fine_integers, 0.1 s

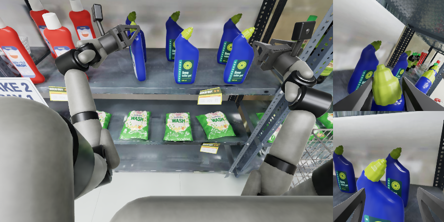R 598 -262 191, 96 25 13, 26 -97 0, 65. L 672 168 207, 65 -74 19, -73 -53 43, 36. Base. Camera 66 60 419, 70 0 -71, 0 -100 0
59807,-26158,19141,-19313,-2500,-22108,6503,67184,16814,20677,15301,-3091,15038,3587,0,0,0

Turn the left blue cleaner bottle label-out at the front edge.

59855,-26017,19259,-19289,-2520,-22112,6564,66666,17821,20605,15091,-3840,14373,0,0,0,7
